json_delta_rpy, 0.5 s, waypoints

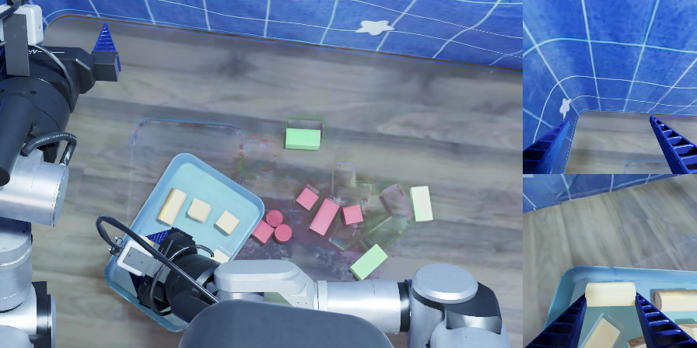R 209 207 49, 23 69 -68, 95 -31 0, 60. L 476 302 332, 88 8 -47, 8 -100 -1, 103. Camera 147 -2 1135, 20 3 -98, 13 -99 0

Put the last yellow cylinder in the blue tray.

{"right": {"position": {"x": -0.9, "y": -0.1, "z": -22.1}, "rotation": {"roll": -0.2, "pitch": 0.0, "yaw": 0.0}, "grip": 0.70}, "left": {"position": {"x": 0.1, "y": 0.6, "z": 0.3}, "rotation": {"roll": 0.0, "pitch": -0.1, "yaw": 0.1}}}
